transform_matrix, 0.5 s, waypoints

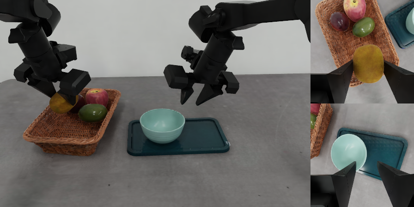R 430 -96 120, 25 30 -92, 26 -94 -23, 41. L 423 225 139, 28 -16 -95, -51 -86 0, 50. Camera -210 29 458, 88 -5 -47, -5 -100 0
right matrix: 0.934 0.260 0.245 0.430 0.183 -0.937 0.296 -0.096 0.307 -0.232 -0.923 0.120; gripper: 0.041
left matrix: 0.817 -0.505 0.277 0.423 -0.479 -0.863 -0.161 0.225 0.321 -0.001 -0.947 0.139; gripper: 0.050

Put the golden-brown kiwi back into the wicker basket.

right matrix: 0.934 0.259 0.246 0.437 0.183 -0.939 0.293 -0.089 0.307 -0.229 -0.924 0.093
left matrix: 0.821 -0.498 0.279 0.426 -0.472 -0.867 -0.160 0.226 0.321 0.000 -0.947 0.101; gripper: 0.036
